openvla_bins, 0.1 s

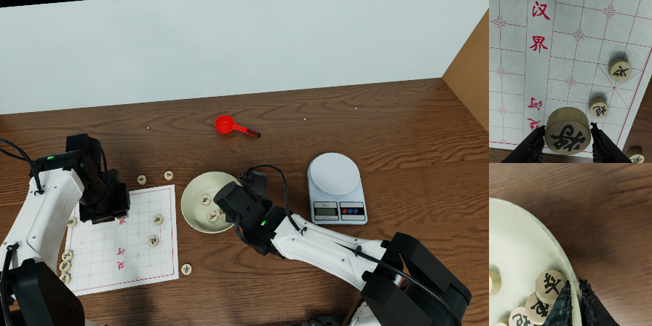R -1 94 766, -14 -20 97, 98 14 17, 7. L -308 125 724, 2 47 88, 96 -26 12, 25. Camera 813, -2 -50 -87

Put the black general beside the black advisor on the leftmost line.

128 128 128 128 128 128 0 122 131 130 127 130 129 61
